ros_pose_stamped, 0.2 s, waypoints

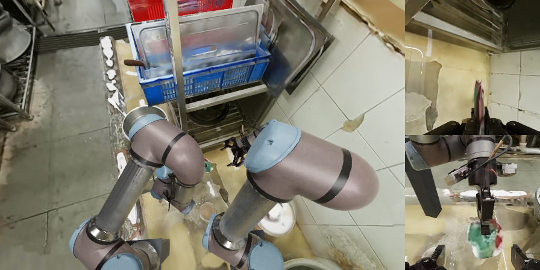R 428 -179 522, -19 68 -71, 96 27 -1, 87. L 424 -74 416, 24 -66 -72, 26 -67 70, 8. Camera 123 -8 1427, 44 -6 -89, -7 -100 3
right_pose: {position: {x: 0.4277, y: -0.1787, z: 0.5222}, orientation: {x: -0.559, y: -0.736, z: -0.229, w: 0.306}}
right_gripper: {position: 0.0870}
left_pose: {position: {x: 0.4236, y: -0.0736, z: 0.4155}, orientation: {x: 0.911, y: 0.167, z: 0.064, w: 0.372}}
left_gripper: {position: 0.0082}

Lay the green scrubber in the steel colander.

right_pose: {position: {x: 0.4278, y: -0.1789, z: 0.5225}, orientation: {x: -0.559, y: -0.736, z: -0.228, w: 0.305}}
right_gripper: {position: 0.0873}
left_pose: {position: {x: 0.4428, y: 0.0468, z: 0.4232}, orientation: {x: 0.889, y: 0.281, z: 0.102, w: 0.347}}
left_gripper: {position: 0.0004}
